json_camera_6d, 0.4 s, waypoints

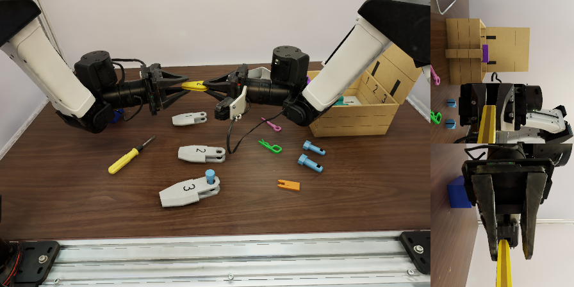R -16 -135 642, -97 -14 21, -4 -75 -66, 9. L -74 -139 639, 96 -21 16, -5 -74 -67, 24. Camera 454, -3 -75 -66
{"right": {"position": [-0.016, -0.135, 0.642], "rotation": [-0.243, 0.648, -0.722, -0.035, -0.749, -0.661], "gripper": 0.009}, "left": {"position": [-0.074, -0.139, 0.639], "rotation": [-0.262, -0.640, 0.722, -0.050, -0.738, -0.673], "gripper": 0.024}}

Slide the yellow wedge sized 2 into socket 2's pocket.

{"right": {"position": [0.006, -0.136, 0.641], "rotation": [-0.241, 0.650, -0.721, -0.034, -0.748, -0.663], "gripper": 0.000}, "left": {"position": [-0.107, -0.118, 0.635], "rotation": [-0.269, -0.790, 0.551, 0.104, -0.593, -0.798], "gripper": 0.071}}
